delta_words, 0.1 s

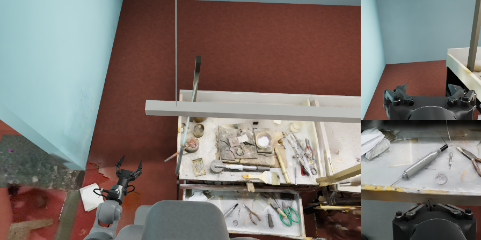R 305 1489 47, -3 81 59, 100 0 5, 0. L -221 1152 384, 20 28 94, 98 1 -21, 89. Camera 1294, 1 89 46, 100 -1 0

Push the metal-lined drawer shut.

R right 3 up 5 away 44 tipaway 4 cw 1
